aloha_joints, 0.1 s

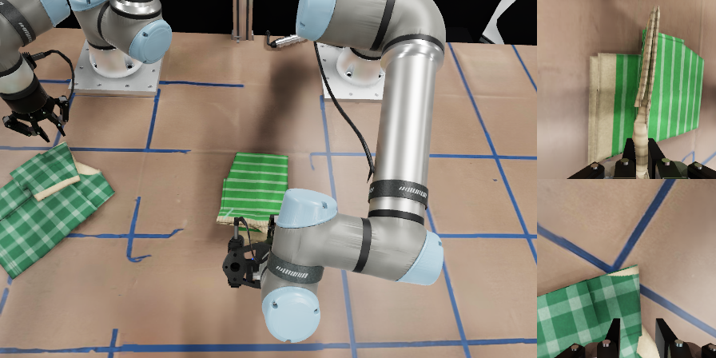R joints 54 -105 141 -127 -90 113, 328 -445 90, 0 0 -100, -52 85 0, 32. L joints -102 -143 -50 -118 82 80, 572 74 78, -67 0 -74, -74 0 67, 12. Camera 860 6 810, -50 7 -86, 3 100 7
[-1.787, -2.504, -0.867, -2.055, 1.430, 1.405, 0.14, 0.944, -1.833, 2.469, -2.222, -1.564, 1.969, 0.36]

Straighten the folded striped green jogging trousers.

[-1.783, -2.531, -0.836, -2.065, 1.432, 1.408, 0.26, 0.944, -1.833, 2.469, -2.222, -1.564, 1.969, 0.36]
